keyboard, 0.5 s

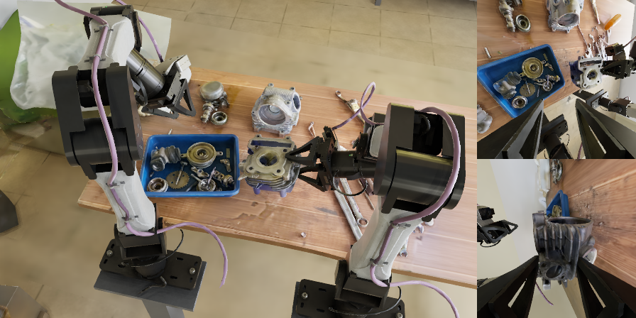R 125 713 553, -87 39 29, 37 92 -11, 53. L -118 616 617, 54 84 4, 80 -49 -34, 45. Camera 829, 0 78 62, 100 0 0

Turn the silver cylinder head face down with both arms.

R> a28 r9 s36 k3 e5 j5 x41 L> d17 f20 s11 k7 q2 l17 x23
